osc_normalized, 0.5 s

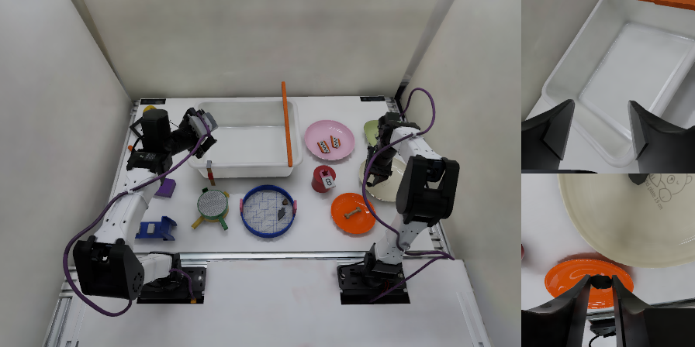R 305 -345 78, 8 -3 -100, -31 -95 0, 22. L 362 183 276, 68 -67 -31, -73 -55 -41, 57. Camera -201 36 959, 52 0 -85, -1 -100 0

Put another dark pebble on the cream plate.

[0.079, -0.255, -0.141, -0.002, 0.000, -0.111, 1.00, 0.000, 0.000, 0.000, 0.000, 0.000, 0.000, -0.31]
